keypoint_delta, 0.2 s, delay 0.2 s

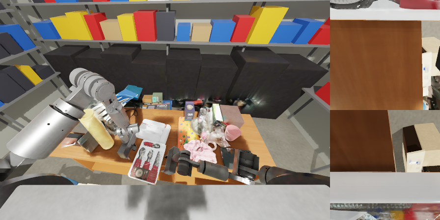R -21 907 296, -42 90 11, -25 0 -97, 96. L -273 849 367, 0 100 1, -24 1 -97, 96. Base. Camera 928, -1 72 69, 100 2 0

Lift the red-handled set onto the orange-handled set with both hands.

R500500500499500496502500504 L498556496499500493501502502 B500500500
